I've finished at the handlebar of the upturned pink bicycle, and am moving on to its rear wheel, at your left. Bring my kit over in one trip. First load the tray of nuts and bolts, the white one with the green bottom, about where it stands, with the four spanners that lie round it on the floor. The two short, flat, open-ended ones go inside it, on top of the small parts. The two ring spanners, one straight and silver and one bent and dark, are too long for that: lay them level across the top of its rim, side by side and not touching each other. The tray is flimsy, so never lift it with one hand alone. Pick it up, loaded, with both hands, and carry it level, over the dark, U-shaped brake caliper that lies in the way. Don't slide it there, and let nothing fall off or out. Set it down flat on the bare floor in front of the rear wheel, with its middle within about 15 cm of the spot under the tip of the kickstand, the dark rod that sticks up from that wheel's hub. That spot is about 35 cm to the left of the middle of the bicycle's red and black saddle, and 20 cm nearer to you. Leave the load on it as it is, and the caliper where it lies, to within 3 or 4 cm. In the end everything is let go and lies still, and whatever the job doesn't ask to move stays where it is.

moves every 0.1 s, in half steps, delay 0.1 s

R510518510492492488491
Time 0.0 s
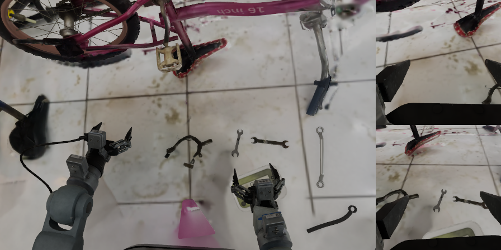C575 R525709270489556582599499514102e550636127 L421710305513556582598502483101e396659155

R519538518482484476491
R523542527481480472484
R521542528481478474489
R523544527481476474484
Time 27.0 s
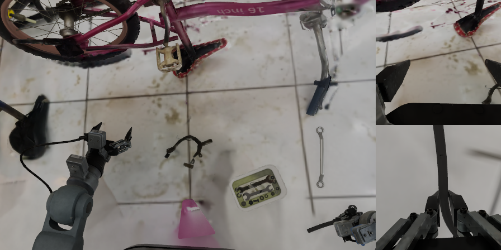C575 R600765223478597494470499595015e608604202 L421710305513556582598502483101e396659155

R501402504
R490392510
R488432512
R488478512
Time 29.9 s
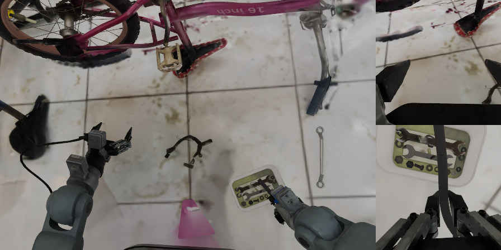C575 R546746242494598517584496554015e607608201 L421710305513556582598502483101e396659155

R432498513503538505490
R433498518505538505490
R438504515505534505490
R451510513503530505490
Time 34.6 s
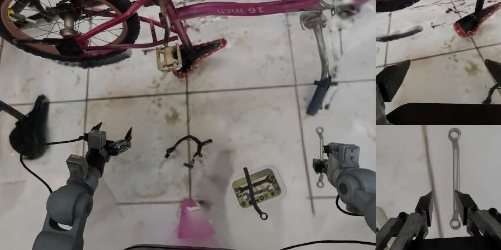C575 R587750277504594533600498494032e607610199 L421710305513556582598502483101e396659155

R525516519
R526512515
R520510514502502498500e494516497
R516508513e495516495
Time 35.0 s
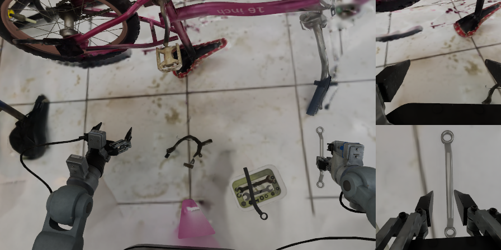C575 R591753281504593535600499492032e606612200 L421710305513556582598502483101e396659155

R513508507500504500500
R513506507
R513506509
R511506508
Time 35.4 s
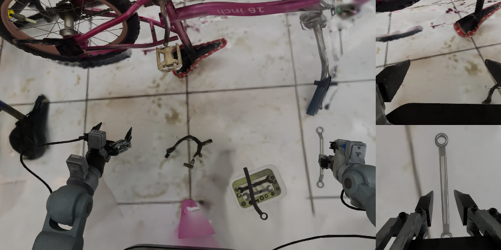C575 R593755281505594535600499491032e605614200 L421710305513556582598502483101e396659155

R507502507
R503498505
R499498504
R499498504
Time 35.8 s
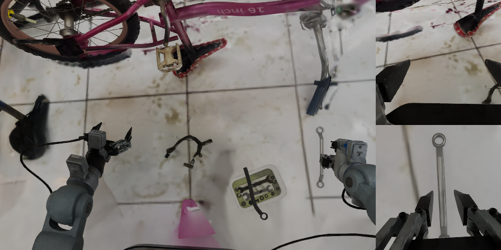C575 R594755282505594535600498491032e605615200 L421710305513556582598502483101e396659155

R499498504
R499498504
R499498504
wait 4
R498524502
R497548504
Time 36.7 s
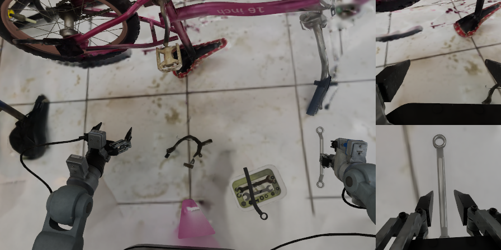C575 R594756283505593535600498491032e604617201 L421710305513556582598502483101e396659155

R498552502
R507542497
R509520498500502500468
R505508497500502500468
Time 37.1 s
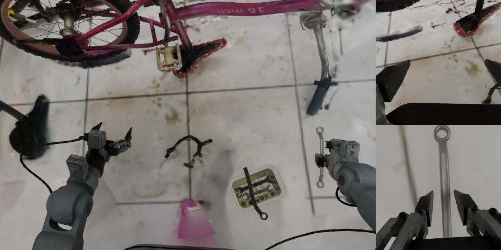C575 R593764283504594535600499491022e602622203 L421710305513556582598502483101e396659155

R503502496502500500478
R502500498502500500487
R503500496500500498487
R503500496498500498487
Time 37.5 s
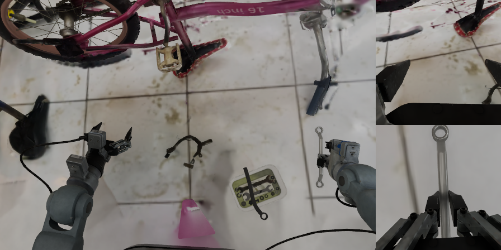C575 R594764283505593536600499490014e602621202 L421710305513556582598502483101e396659155

R501468496
R498436498
R499404504
R490388510
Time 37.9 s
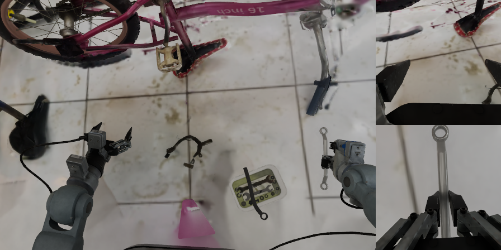C575 R595756281505594534599498490014e604617201 L421710305513556582598502483101e396659155

R488426510
R488472510
R489500502
hold
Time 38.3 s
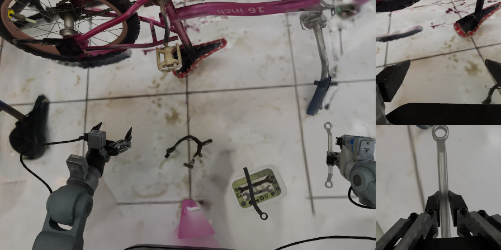C575 R594745283505593535600498490014e608608198 L421710305513556582598502483101e396659155

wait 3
R472500486500494500490
R446498473500488500490
R448500474500488502490
R448498476500488502490
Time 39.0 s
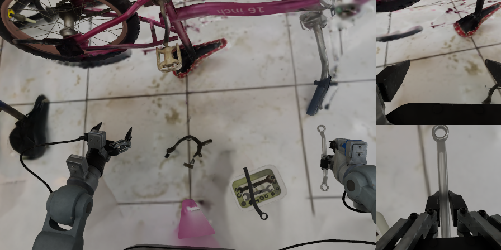C575 R588745280503594535600498495014e608607197 L421710305513556582598502483101e396659155

R444496473500486500490
R431498468500484502490
R429500466500484502490
R431498466500484500490
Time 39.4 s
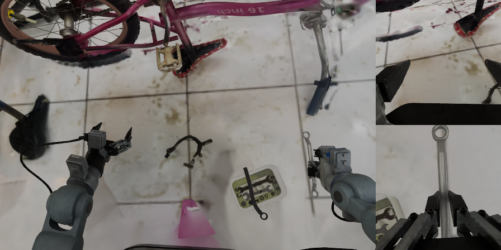C575 R575745274499594535600499507014e608607197 L421710305513556582598502483101e396659155

R431498466500484500490
R429496468500484502490
R427498468500484502490
R429498468500484502490
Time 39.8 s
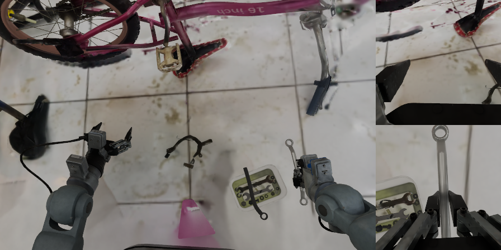C575 R563744267496594535598498518014e608608196 L421710305513556582598502483101e396659155

R428498464500484502490
R430498464500484502490e494518489
R428498464500484502490e494522489
R438512472502488502490
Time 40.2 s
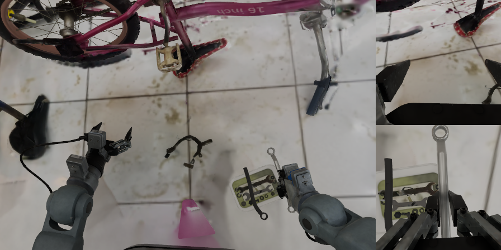C575 R549744260491594534596498529014e607611195 L421710305513556582598502483101e396659155

R451524480502490502490
R463530481500492500490
R476526485500494500490
R487524491
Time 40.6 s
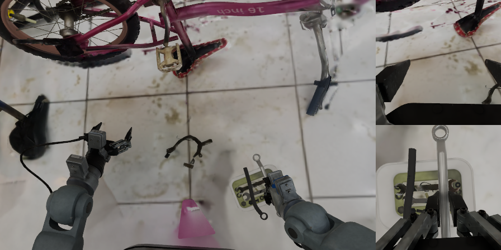C575 R541749257488593534594499535014e605616195 L421710305513556582598502483101e396659155

R499524496
R502520500
R502518500
R500516500
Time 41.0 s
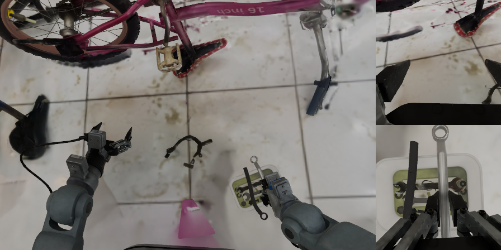C575 R540753256488593534594499535014e604619196 L421710305513556582598502483101e396659155

R502516500
R500516500
R500512500
R500506500500500500514
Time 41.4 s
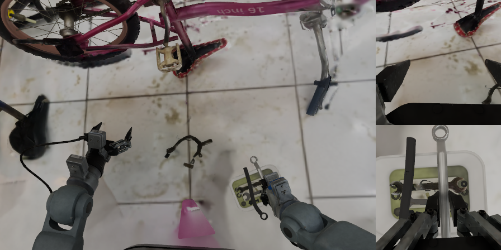C575 R540756257488593534594499535014e603621196 L421710305513556582598502483101e396659155

R500504498500500500514
R500502498500500500512
hold
hold
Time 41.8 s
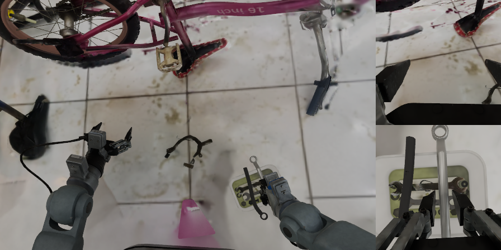C575 R540756257488593534594499535027e603621196 L421710305513556582598502483101e397659155

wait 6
R500478500502500502500 L523510484493500495493
R502454500501502504500 L547522468484500489493
R500452502 L553520469484500489495e489498502
R498462508506502511500 L550518471485500491492e478498506
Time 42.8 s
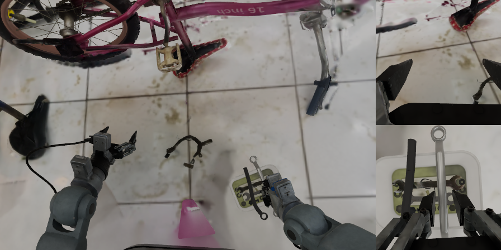C575 R541750256487593534594500534027e605616195 L428713301516562577599494484095e399659155

R504470509508502520500 L555520466483502491493
R519474506508502520500 L564522461480500486494
R517484507506502511500 L543512476487500491500e490502508
R521494508504504513500 L543514478489500492493e479500512
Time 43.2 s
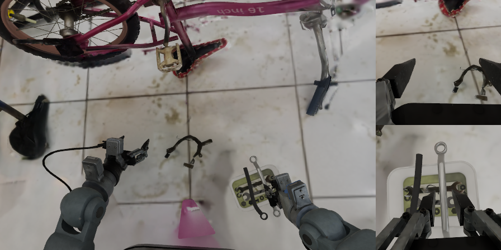C575 R543745257476589539594510534027e607609193 L438718294521569569598486485088e398660156

R522498512506504520500 L549520469483500491493
R542504514509504518500 L565526459480500488495
R531506508504502511500 L541514477489502494500
R529506510504502511505 L543516476487502493492e464502530
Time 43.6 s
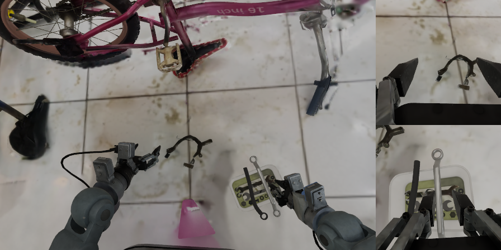C575 R547745258465583543592521533027e608607192 L448721288525575561597478487082e393660159

R526504515507504518505 L549524467481498490492e465504536
R538512513506504520500 L560526463481500490494
R529510508504504511500 L541518475487500493500
R530510512504504511500 L544518474487500493493e491506525
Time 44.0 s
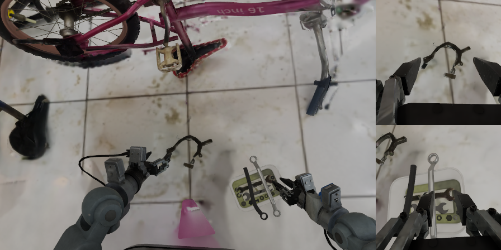C575 R551746260457577547590531532031e607609192 L457725281529580552595471492075e389661164

R524506513506502520500 L551522467483500491493e492508529
R540512516506504520500 L560526461480500490495
R535512511504504511500 L537518477487500493500
R519506508 L543516476487500493493e499508524
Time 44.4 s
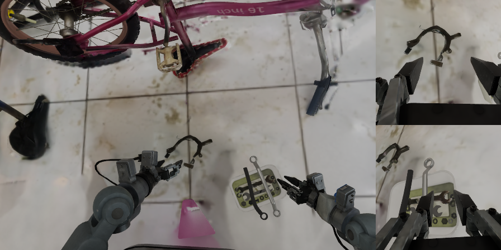C575 R554747262448569550585541532031e606612192 L465729275533583544594465496068e390663168

R505500505 L549524467481498492493e503510529
R499498504 L560526461480498490495
R499498504 L539518475487498493500
R499498504 L542520473485500493492e501508525
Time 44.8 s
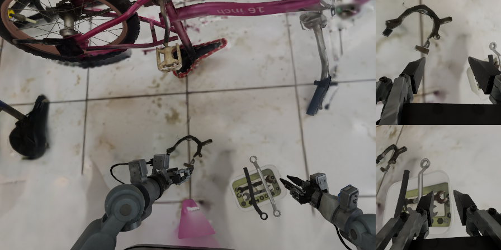C575 R556748262448569550585541532031e606613192 L476733268538586534591459502062e393665172

R499500504 L549524467481498492492e499510535
L556528462479500494495
L540520473487500495500
L541518475487498493493e501508529
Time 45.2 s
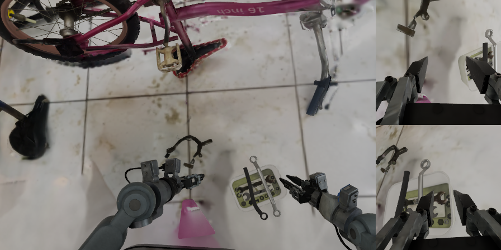C575 R556748262448569551585541532031e606614192 L486737262542588523589455508055e396667176

L549524467481498492493e499508536
L556528462479500494494
L537520475487500495500
L540518473485498495492e500506533
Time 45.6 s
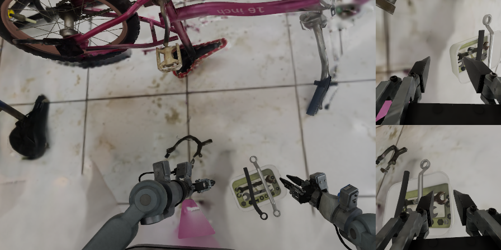C575 R556748262448569551585541532031e606614192 L495741256546588513586452515048e398669181

L549524467481498494493e500508543
L553528465481500494495
L538522473485500495500
L531516477487498495493e498502534
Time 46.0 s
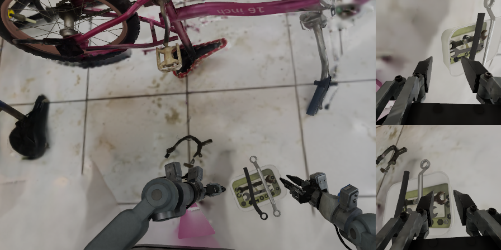C575 R556748262448569551585541532031e606614192 L504745249550586503584450523041e400670186

L528516479488498498493e487502544
L524516482492502498495
L521512484492502498500
L519510485492500498500e492500533
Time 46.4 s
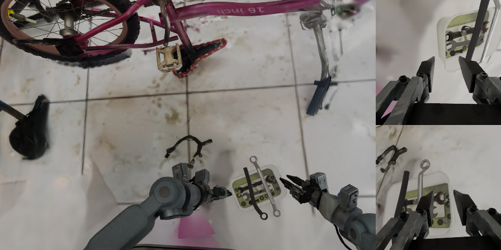C575 R556748262448569551585541532031e606614192 L509747246552585497583451527035e400670192

L518506489494500499500e482498543
L507510493496500499500
L510508492
L510508490496500499500e493498525
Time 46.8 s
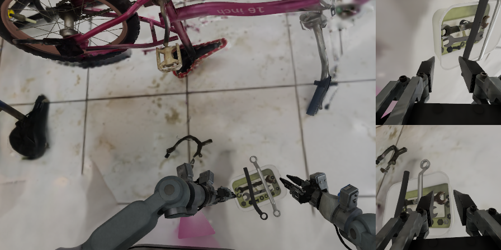C575 R556748262448569551585541532031e606614192 L512748244553585495582450529035e399670197

L514506489494500499500e492498533
L505506497
L498504498
hold
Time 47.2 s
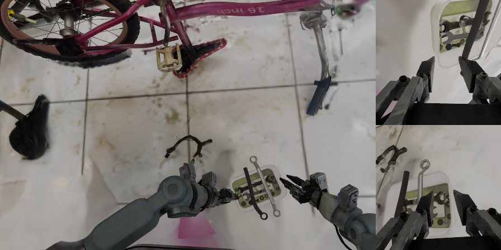C575 R556748262448569551585541532031e606614192 L514749243554584493581451530035e399670201

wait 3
R498518500 L503520505
R496534499 L507536507
R496528499 L503530507
R500524498 L504524503500502500495e499498528
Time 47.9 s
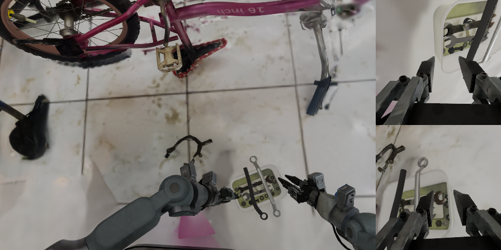C575 R555752263448568551585542532031e604618192 L514754244553584492582451531035e399670202

R499526496 L505524505500502500495e496496532
R495526495 L499530504
R497522495 L500524502
R498518498 L504518501
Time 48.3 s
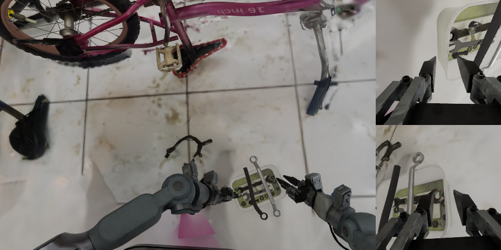C575 R555756263448568551585541532031e603622193 L515758244553584492582451530031e399670206

R499510496 L504510503e497496518
R499510496500498500495 L504510503500500500495e494496521
R497514495500498500495 L502512502502500500495
R495516495500500500492 L498518500500500500493
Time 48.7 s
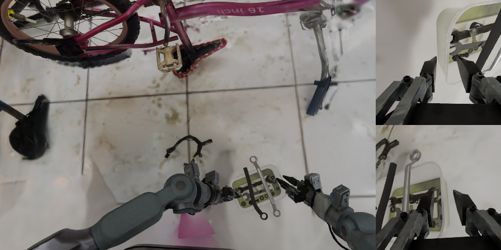C575 R555759262448568551585541532028e602624193 L516760245554584492581450530027e400670208

R497510495498500500495 L498514500500500500495
R501506496498500500492 L498508500500500502492
R501504496500500500492 L502500500500500500492
R499502496500500500492 L504500501500500500492e498498510
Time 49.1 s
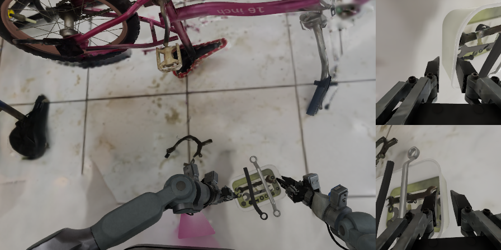C575 R555760263448569551585541532019e601625193 L516762244554584492581451531018e400670209

R497502495500500500492 L502500502500500500492e498498510
R497502495498498500493 L500500502502502500493
R497502495500498500494 L498502502500500500494
R500500498500500500495 L498502502500500500495
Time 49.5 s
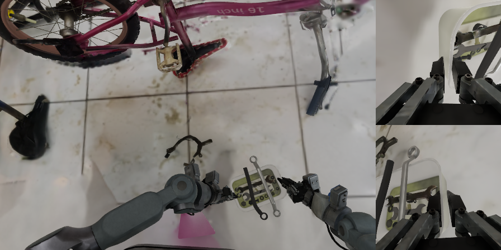C575 R554760262447569550585541532009e601625193 L517761245554584492581450530010e400669210

R502500500500500500495 L498502500500500500495
R502500500500500500495 L496502499500500502495
R502500500500500498495 L498502500500500502495
R502500500500500498495 L498502500500500500506
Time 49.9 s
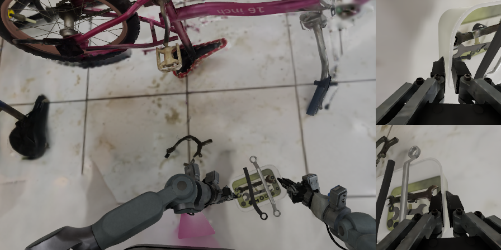C575 R554760262448568551585541532007e601625193 L517761244554584492581451530009e400669210

R504500501500500500506
hold
hold
hold
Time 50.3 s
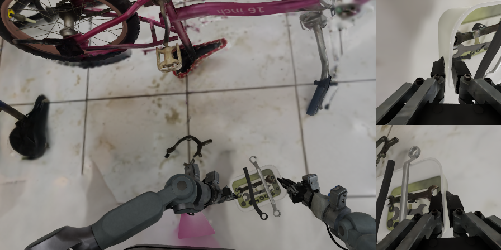C575 R554760262447568551585542532007e601625193 L517761244554584492581450530010e400669210

hold
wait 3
R502490500500500500490 L498492502500500502490
R502480500 L498482502
R497460504 L495462505
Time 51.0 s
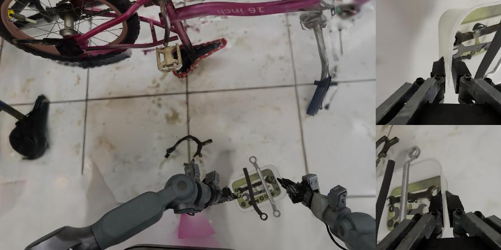C575 R554758262447569550585542532007e602623193 L517760244553584491582451530009e399669210

R493448507 L490448508
R470442519 L466442520
R450442529 L447444531
R436458539 L433460540
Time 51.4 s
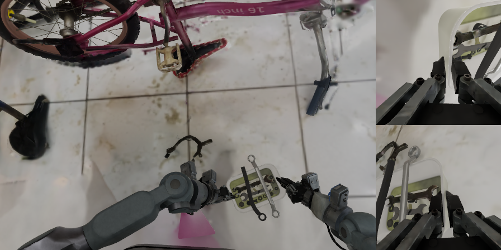C575 R548749263447569550585542532007e604617193 L511750246553584491582451531009e393668210

R435470541 L433474542
R438482537 L436484537
R440484535 L438486537
R438484539 L434486538
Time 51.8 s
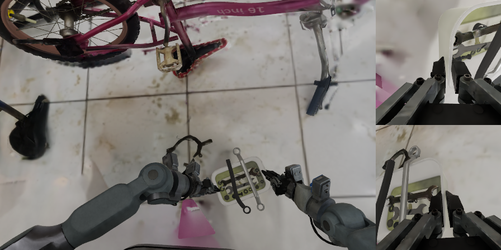C575 R535746269447569550585542532007e604618194 L498747252553584491582451531009e383664210

R440484537 L436486539
R440484539e487530502 L438488539502498498492
R438486539e484534501 L436490539
R440488537 L436492537e452466519
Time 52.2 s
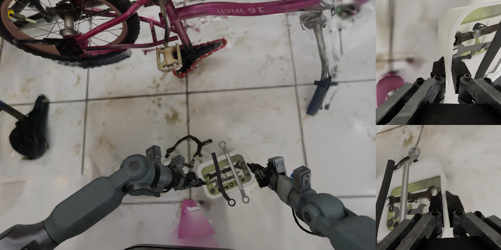C575 R523744276447569550585542532007e601624196 L486745258554584491581451531009e375659212

R440490537 L436492537e453464524
R436492539 L433494540
R440494537502498500494 L436496537
R440494537 L436498537
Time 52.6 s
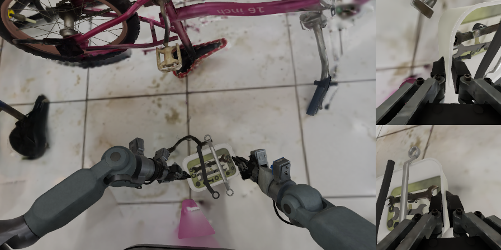C575 R510743282447569550585542533007e597631198 L473745264554584491581451531009e367653215

R436496537 L434498538e461462521
R438496535 L436500537502498500491e461458525
R438496535 L434500536
R436498535e463544513 L432500534
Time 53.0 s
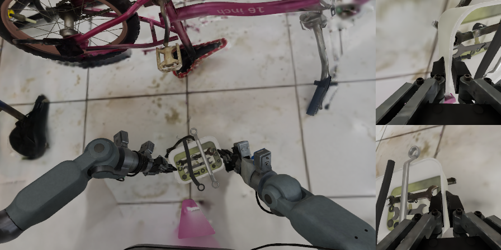C575 R498743288447569550585541533007e591639202 L461745270554584492581450531009e360647218

R439498533e461544511 L434500534
R440496537 L436498537e473462523
R438496537 L434500538e470458527
R438494537 L434498536
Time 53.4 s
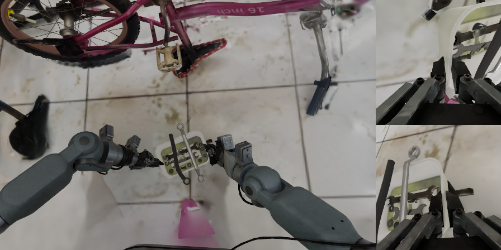C575 R485744294447569550585541533007e584646206 L448745276554584492581450531009e356641220

R438496535 L436500535500498502491
R434498534 L432502534
R438498537 L436502537e476446540
R438500535 L434504536
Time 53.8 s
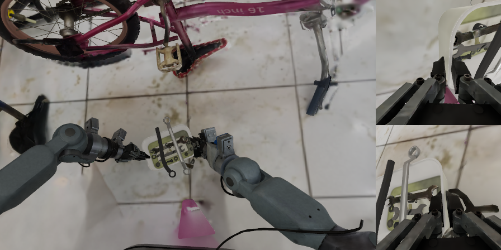C575 R473744300447569550585541533007e575653211 L436746282554584493581451532009e352633226

R434502534500498500494 L430506535
R437502533e443530520 L433504532
R436504535e440530517 L432506534
R434506534 L430510533502498500492
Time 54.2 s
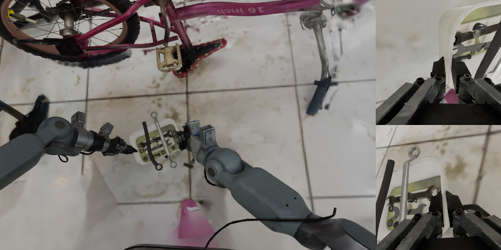C575 R460746306447569549585541534007e564658217 L424747287554584493581450532009e351622237

R439508533 L435512532
R441508533 L434512534
R437510533 L432512536e537458574
R439508533 L432510534
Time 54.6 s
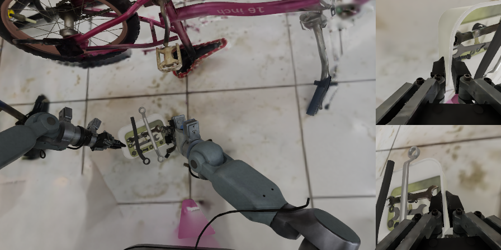C575 R448748312447569549585541534007e552662222 L411750293555583494580450532009e355615248

R439510533 L432514534
R441514531 L437518533
R448514529 L439518529
R468506518 L460510517
